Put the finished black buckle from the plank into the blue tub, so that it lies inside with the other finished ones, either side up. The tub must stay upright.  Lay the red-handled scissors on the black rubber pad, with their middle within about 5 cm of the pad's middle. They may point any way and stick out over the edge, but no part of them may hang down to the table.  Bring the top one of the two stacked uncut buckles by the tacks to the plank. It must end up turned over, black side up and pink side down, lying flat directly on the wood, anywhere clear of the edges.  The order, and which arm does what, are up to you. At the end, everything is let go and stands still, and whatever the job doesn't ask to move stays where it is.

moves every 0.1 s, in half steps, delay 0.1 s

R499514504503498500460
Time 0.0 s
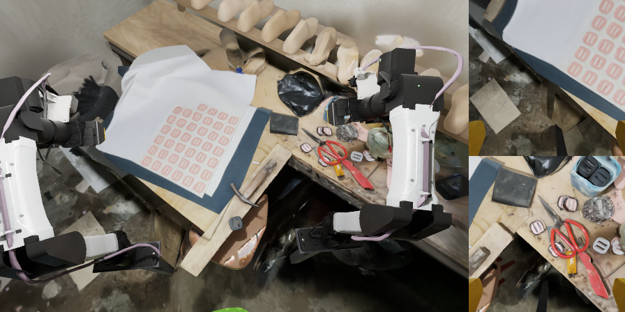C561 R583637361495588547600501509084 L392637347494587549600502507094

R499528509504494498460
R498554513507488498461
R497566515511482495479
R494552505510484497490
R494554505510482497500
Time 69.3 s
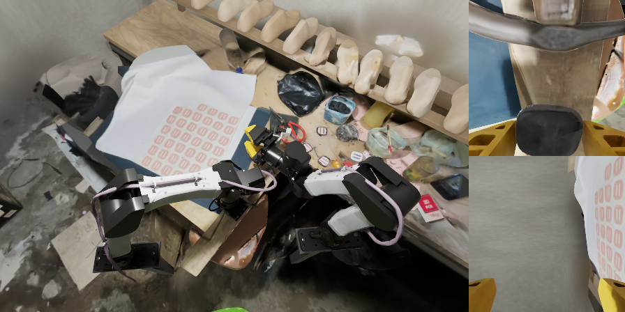C561 R508669364425501567502600500074 L496700313501600501575500434045

L508526489498494503500
L505524489498496503500
L503524490
L498528489
L497532488496498505500
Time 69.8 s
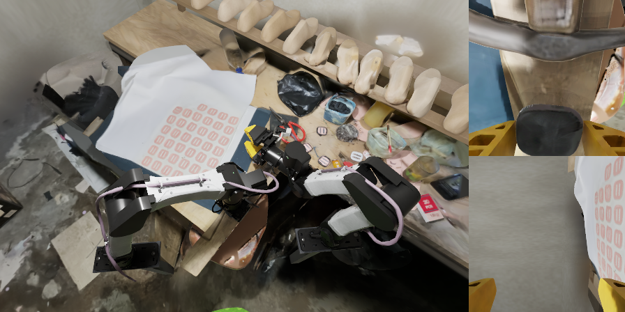C561 R508669364425501567502600500074 L498702313502600502576500435045

L491538486494498508500
L489540485494498508500
L489536485495500506500
L489528485495500506500
L488522486495500506500
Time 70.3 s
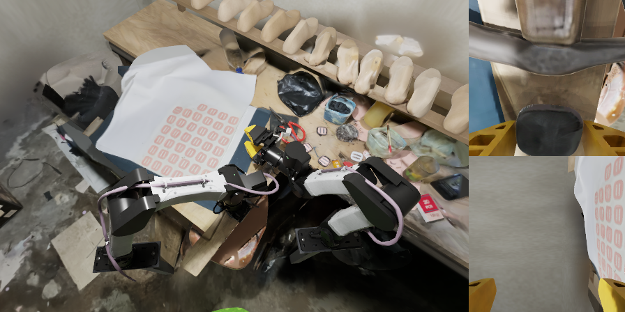C561 R508669364425501567502600500074 L498705313501600502577500436045

L491520486495500506500
L491520486495500506500
L489520487495500506500
L491518489495500506500
L494510491
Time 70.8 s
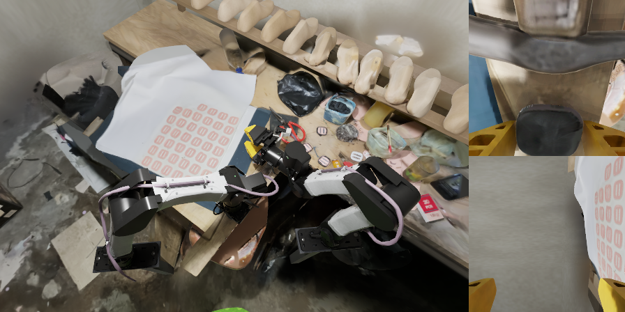C561 R508669364425501567502600500074 L497707313499600501576501435045

L498504493
L498504493
L498504496
L498504496
L498504496
L498504496
L498504496
L498504496
L500502497
L500502497
L500502497
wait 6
L500502497500500500522
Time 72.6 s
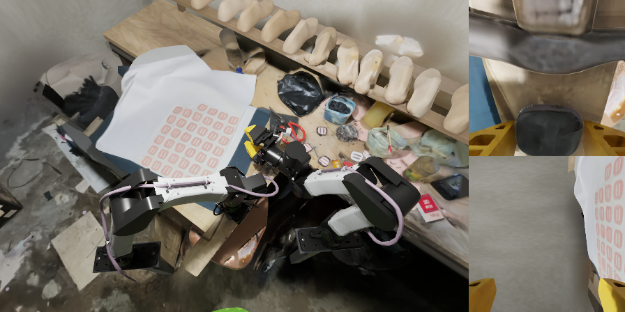C561 R508669364425501567502600500074 L497708312499600500576501436049

L500502497500500500522
L496502502502498501513
L489502512
L489502512
L491502509
L491488509
L492472507
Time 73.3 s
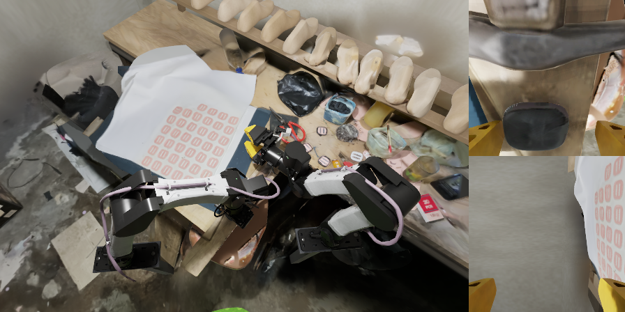C561 R508669364425501567502600500074 L497708310499600498576500435065

L494440508510498497500
L511406515519498484500
L525366521528500471500
L532328528538500461500
L537348527537502463500
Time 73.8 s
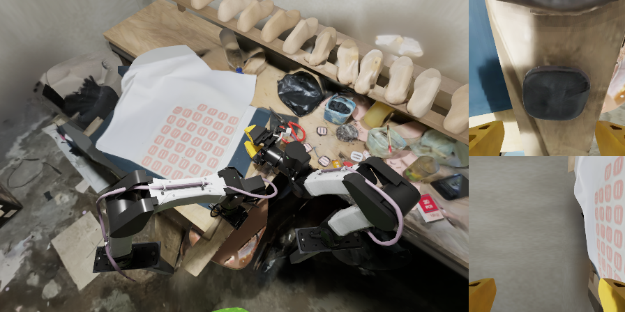C561 R508669364425501567502600500074 L493697309498600502577503436065

L538386526531500468500
L528426523521500478500
L523440522517500483500
L523440519517500483500
L525440521517500483500
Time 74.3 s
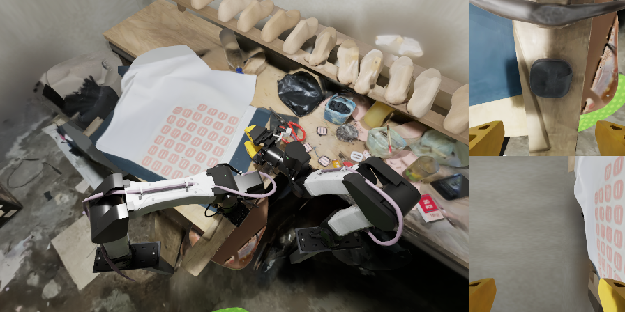C561 R508669364425501567502600500074 L495692310502600507577503436065

L521446515515500483500
L515456511511500485500
L506476505506500492500
L503494502
hold
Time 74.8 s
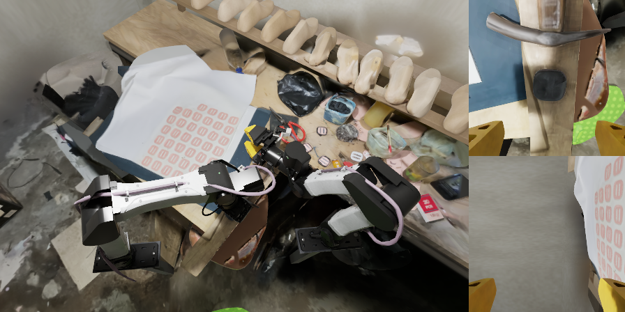C561 R508669364425501567502600500074 L497685312509599514577501436065

L503504500
L503504500
L503504500
L501504498
L501504498
